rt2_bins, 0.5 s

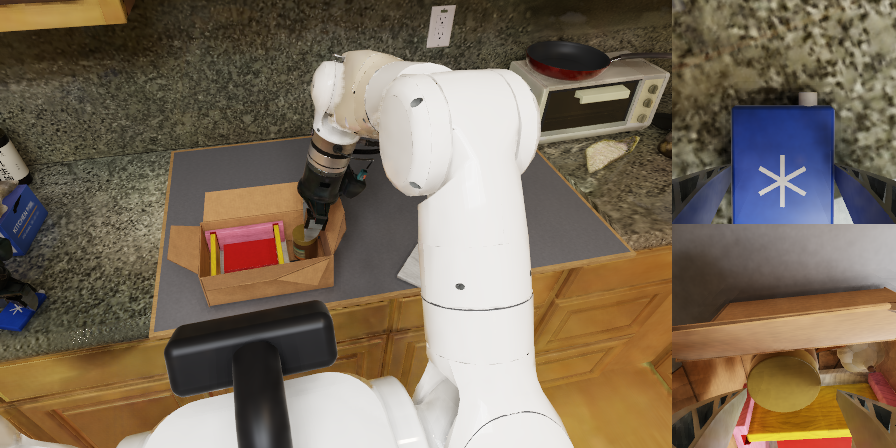R 485 -87 152, 3 25 -97, -100 10 -1, 58. L 500 496 17, 16 -6 -99, -33 -94 0, 60. Camera -118 -31 735, 71 -14 -69, -19 -98 0

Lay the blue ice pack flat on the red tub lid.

0 128 128 159 128 128 128 81 128 128 128 128 128 128 199
